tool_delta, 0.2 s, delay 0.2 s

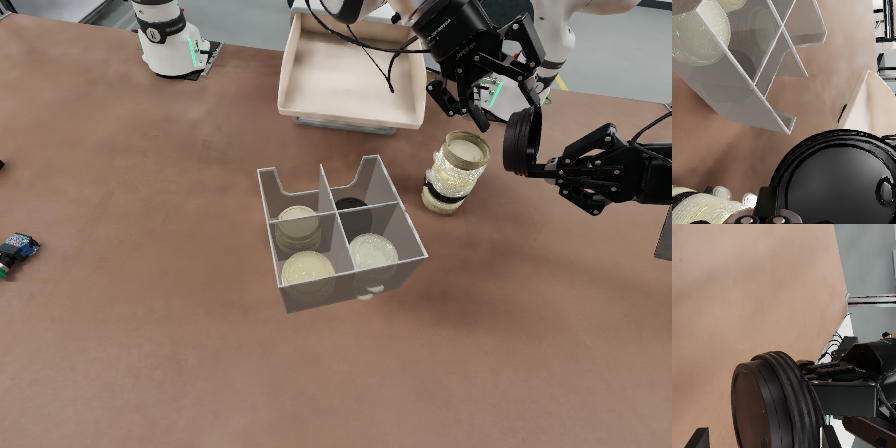R 258 247 378, 69 55 -46, 45 -83 -32, 67. L 316 304 333, -72 50 48, -41 -87 28, 2. Camera 567, 7 81 58, 100 -9 0

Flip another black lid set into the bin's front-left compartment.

R497506510498499499499 L501498502500499500498
